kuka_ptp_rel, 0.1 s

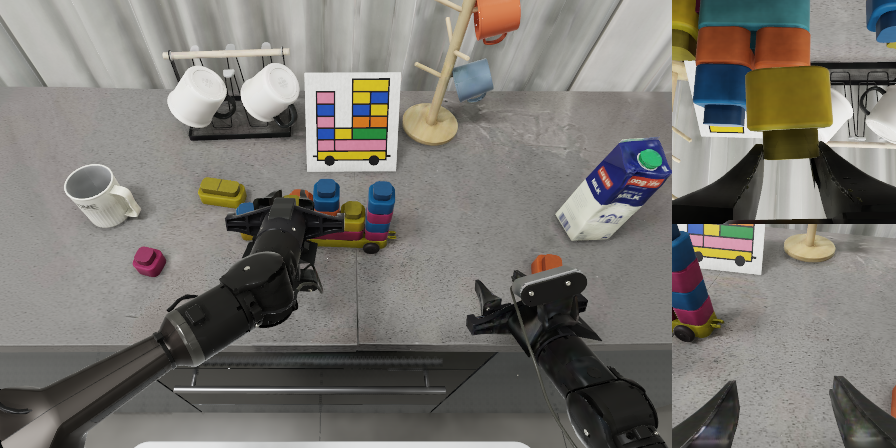R joints 9 44 -29 -2 17 2, 263 -244 135, 88 16 -45, 20 -98 3, 59. L joints -53 88 -74 59 46 100, 378 68 184, 88 -5 -46, 3 100 -6, 24. Camera -3 5 697, 55 -1 -84, 0 -100 1

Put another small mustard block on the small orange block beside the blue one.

R: GRIP(60.4)
L: PTP_REL {A1 0.22, A2 0.37, A3 0.07, A4 0.38, A5 -0.43, A6 -0.15}
L: GRIP(0.0)
